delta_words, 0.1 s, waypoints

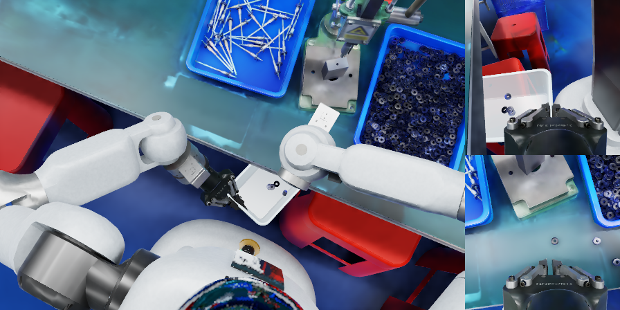R 158 1217 227, 12 97 20, 86 0 -51, 9. L 28 1313 104, 59 70 -40, -67 15 -73, 3. Camera 1241, 0 99 17, 100 0 0

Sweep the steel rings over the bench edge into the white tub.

R right 38 down 3 away 41 tipaway 1 cw 2 open 1 L right 4 up 1 near 1 tipaway 0 close 3
